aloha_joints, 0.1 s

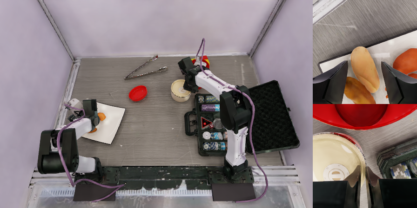R joints 24 117 90 -41 24 43, 434 -161 84, 49 -22 -85, -41 -91 0, 6. L joints 3 80 28 -3 -40 -37, 265 412 41, 39 66 -64, 82 -57 -9, 52. Camera -167 5 971, 50 2 -87, 0 -100 -3
[0.058, 1.400, 0.483, -0.058, -0.692, -0.641, 0.60, 0.415, 2.035, 1.579, -0.712, 0.418, 0.752, 0.07]

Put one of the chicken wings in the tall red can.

[0.058, 1.413, 0.485, -0.054, -0.691, -0.639, 0.60, 0.420, 2.042, 1.585, -0.730, 0.424, 0.755, 0.00]
